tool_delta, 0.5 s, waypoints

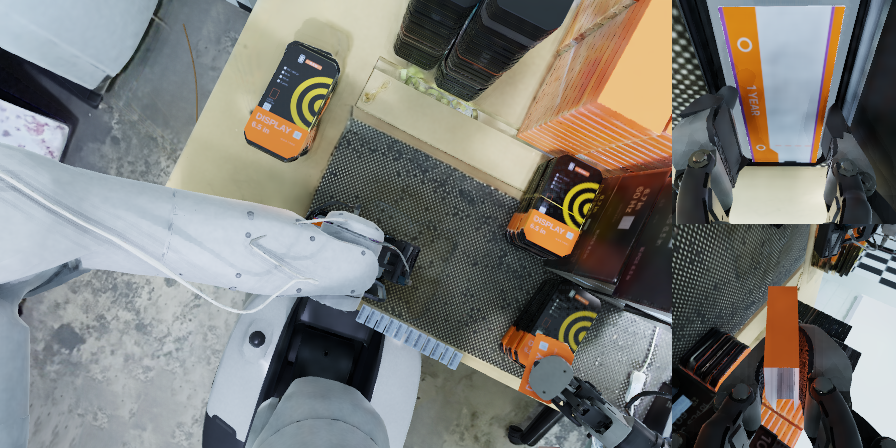R 293 542 -219, -66 48 58, -50 -85 15, 14. L 6 691 -54, 0 100 0, -36 1 -93, 53. Camera 708, 0 100 -3, 100 0 0

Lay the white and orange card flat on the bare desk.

R499501500500500500496 L500501501499501500495
